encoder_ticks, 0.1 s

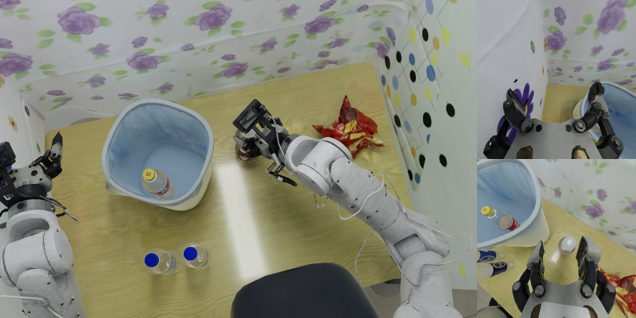R joints -46 -61 57 -112 -48 11 68, 521 -69 297, 68 47 -57, 56 -83 -1, 68. L joints 58 -61 -99 -119 63 10 -71, 549 375 460, 96 7 -28, 8 -100 1, 120. Camera 197 38 1279, 25 -7 -97, -26 -96 0
1522,1359,2695,770,1503,2172,2817,68,2704,1352,916,692,2760,2165,1243,120

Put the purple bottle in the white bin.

1514,1363,2691,776,1486,2192,2824,68,2704,1352,916,692,2760,2165,1243,120
